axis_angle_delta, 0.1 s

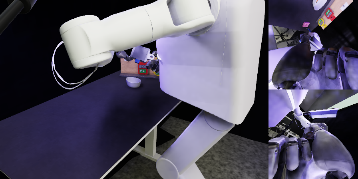R 276 -33 246, -28 75 60, 5 -62 79, 27, tips -44 -80 197, -42 -114 197, -21 -78 100, -1 -80 94, 19 -82 88. L 364 16 272, 20 -77 -61, 6 -61 79, 66, tips -40 66 203, -40 146 202, -12 79 104, 7 80 96, 27 83 87. Camera -261 777 498, 57 -72 -40, -78 -62 0

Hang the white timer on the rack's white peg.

right position: 0.1 0.1 0.0; rotation: 0.01 0.02 -1.00 0.5; gripper: 1.6; thumb: 0.0 0.0 0.0; index: 0.0 0.0 0.0; middle: 0.0 0.0 0.0; little: 0.0 0.0 0.0
left rotation: -0.82 -0.04 -0.57 0.1; gripper: 5.7; thumb: 0.0 0.0 0.0; index: 0.0 0.0 0.0; little: 0.0 0.0 0.0
